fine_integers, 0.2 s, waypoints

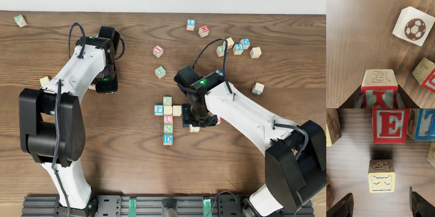R 261 -89 64, -7 -4 -100, 2 -100 4, 54. L 392 215 61, 3 13 -99, 98 17 6, 29. Camera 62 34 787, 32 -2 -95, 0 -100 2
26080,-8894,6441,31007,349,-1065,5386,39170,21451,6076,-19737,-23580,-1927,2933

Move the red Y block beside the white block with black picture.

25924,-9015,5610,31067,324,-1094,5370,39403,21621,4056,-19526,-23263,-1773,1352
